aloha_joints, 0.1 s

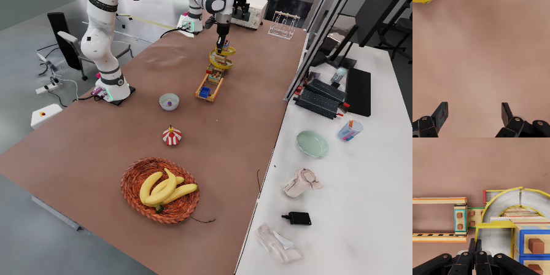R joints 30 26 19 -94 -10 119 -134, 469 -46 208, -1 -2 -100, -11 99 -2, 3. L joints -33 -16 14 -138 5 123 96, 431 398 262, 0 -1 -100, -89 45 0, 75. Camera 851 -1151 851, -20 55 -81, 90 43 7
[-0.580, -0.280, 0.249, -2.417, 0.093, 2.150, 1.673, 0.85, 0.517, 0.449, 0.326, -1.648, -0.176, 2.076, -2.338, 0.04]

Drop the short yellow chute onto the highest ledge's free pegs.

[-0.580, -0.280, 0.249, -2.417, 0.093, 2.150, 1.673, 0.84, 0.517, 0.451, 0.324, -1.655, -0.179, 2.087, -2.337, 0.00]
